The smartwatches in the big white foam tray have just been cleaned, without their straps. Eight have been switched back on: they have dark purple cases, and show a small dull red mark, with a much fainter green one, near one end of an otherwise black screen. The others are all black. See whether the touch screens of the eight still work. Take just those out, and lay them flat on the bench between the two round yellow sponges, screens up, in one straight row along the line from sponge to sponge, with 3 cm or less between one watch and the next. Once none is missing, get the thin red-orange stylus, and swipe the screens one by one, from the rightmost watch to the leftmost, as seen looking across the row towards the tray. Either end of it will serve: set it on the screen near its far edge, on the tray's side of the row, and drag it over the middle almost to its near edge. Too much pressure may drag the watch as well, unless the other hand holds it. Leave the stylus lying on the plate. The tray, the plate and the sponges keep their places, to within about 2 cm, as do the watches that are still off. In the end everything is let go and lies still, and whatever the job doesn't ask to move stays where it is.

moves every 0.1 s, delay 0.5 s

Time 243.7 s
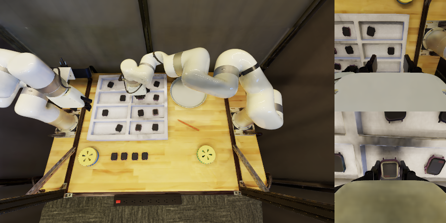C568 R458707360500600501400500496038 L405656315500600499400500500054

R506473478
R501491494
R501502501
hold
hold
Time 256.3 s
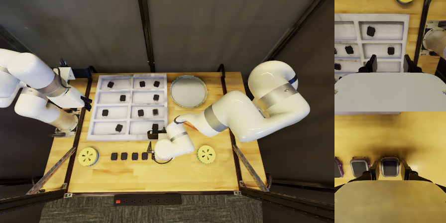C568 R499719271500600501400500499045 L405656315500600499400500500054

hold
hold
hold
R497500506
R489500523500498500500
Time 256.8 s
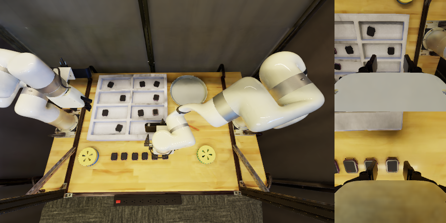C568 R497705276499600501400499499053 L405656315500600499400500500054

R480501545500497500500
R475501564500497500500
R475502577500496500500
R478502583500496500500
R484502582500497500500
R490501575500497500500
R496501560500498500500
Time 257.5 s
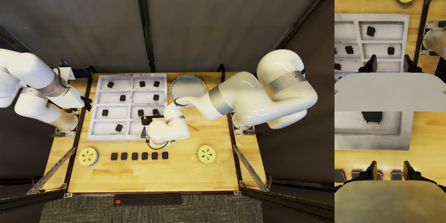C568 R490706293499600501400499493053 L405656315500600499400500500054

R498501536
R499500513
R500500502
hold
hold
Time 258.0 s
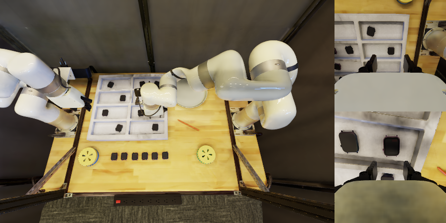C568 R483707333499600501401499486053 L405656315500600499400500500054

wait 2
R500504500
R500509500
R501513500
R501514500
R501513500
R501511500
